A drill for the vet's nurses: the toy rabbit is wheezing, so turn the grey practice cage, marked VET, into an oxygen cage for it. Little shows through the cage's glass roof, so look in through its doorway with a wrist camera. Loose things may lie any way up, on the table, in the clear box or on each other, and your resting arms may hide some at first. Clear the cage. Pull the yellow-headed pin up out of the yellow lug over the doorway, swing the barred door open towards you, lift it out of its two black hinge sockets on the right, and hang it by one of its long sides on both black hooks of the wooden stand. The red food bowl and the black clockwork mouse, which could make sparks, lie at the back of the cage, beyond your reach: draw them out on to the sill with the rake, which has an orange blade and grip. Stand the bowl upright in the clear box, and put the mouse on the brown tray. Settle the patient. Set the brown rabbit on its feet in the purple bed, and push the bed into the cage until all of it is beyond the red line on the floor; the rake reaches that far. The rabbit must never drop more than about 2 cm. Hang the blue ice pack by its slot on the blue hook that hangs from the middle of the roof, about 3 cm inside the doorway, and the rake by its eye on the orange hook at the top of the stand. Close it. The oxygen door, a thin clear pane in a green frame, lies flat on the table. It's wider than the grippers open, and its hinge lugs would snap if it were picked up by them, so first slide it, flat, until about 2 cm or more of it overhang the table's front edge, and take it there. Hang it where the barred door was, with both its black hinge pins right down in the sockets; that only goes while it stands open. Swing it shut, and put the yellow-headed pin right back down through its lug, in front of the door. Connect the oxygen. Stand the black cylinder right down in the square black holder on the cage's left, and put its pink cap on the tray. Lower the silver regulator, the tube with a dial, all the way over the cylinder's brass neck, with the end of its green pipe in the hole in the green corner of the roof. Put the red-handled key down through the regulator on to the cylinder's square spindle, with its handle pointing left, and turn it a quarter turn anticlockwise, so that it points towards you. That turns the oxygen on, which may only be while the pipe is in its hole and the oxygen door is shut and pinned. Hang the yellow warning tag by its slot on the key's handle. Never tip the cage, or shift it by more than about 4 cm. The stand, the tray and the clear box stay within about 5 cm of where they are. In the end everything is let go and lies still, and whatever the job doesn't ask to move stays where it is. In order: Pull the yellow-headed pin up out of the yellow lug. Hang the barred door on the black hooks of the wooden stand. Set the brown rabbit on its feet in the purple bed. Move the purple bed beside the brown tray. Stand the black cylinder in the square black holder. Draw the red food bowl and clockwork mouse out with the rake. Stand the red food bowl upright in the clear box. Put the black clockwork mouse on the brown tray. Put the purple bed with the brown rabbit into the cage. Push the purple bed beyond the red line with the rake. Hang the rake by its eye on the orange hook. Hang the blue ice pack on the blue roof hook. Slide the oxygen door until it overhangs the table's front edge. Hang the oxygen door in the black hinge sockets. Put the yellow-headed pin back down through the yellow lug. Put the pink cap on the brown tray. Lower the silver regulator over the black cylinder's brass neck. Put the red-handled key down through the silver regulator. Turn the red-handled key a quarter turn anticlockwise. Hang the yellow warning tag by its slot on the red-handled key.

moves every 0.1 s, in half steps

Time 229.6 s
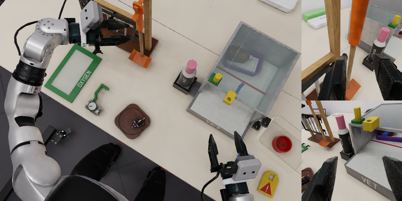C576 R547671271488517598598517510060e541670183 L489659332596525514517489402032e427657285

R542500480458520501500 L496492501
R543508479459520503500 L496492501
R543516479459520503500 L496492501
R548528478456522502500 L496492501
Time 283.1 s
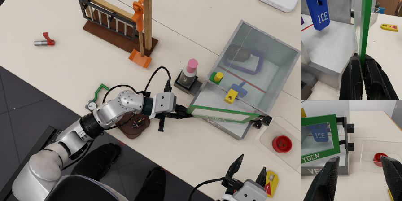C576 R565675254553520582584499446055e533666171 L531690285597521486486496401004e449686267

L527478490507502493497
L529478490508502495497
L528478491508502495497
L523478492508502495497
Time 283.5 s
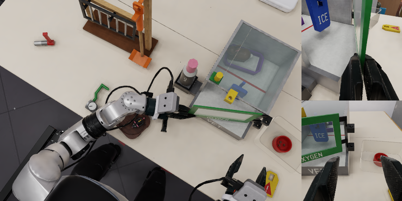C576 R565675254553520582584499446055e533666171 L533691285597521487488496401004e450686267

L520478490507504493497
L520476490507504493497
L518476488507504493497
L518476488508504495497
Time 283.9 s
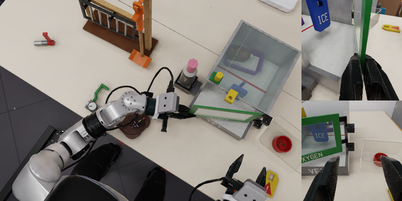C576 R565675254553520582584499446055e533666171 L533691285597521487488497401004e450686267

L518476488508504495497
L518476488507504493497
L520476490507504493497
L518476488507504493497
L518476488508504495497
L513474491508504495497
L507474493508504495497
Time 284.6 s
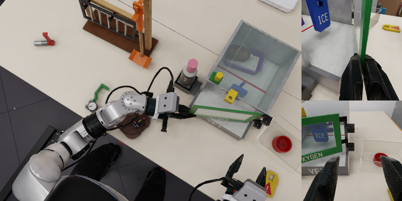C576 R565675254553520582584499446055e533666171 L533691285597521487488497401004e450686267

L504474495507504493497
L502474496507504493497
L500472500506502494497
L499470506507502493497
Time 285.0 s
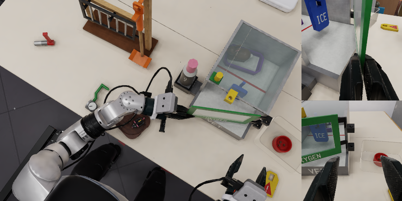C576 R565675254553520582584499446055e533666171 L532690285597521486486497401004e449686267

L496472505506502494497
L498474504506502494497
L503474501507500493497
L507474500507500493497
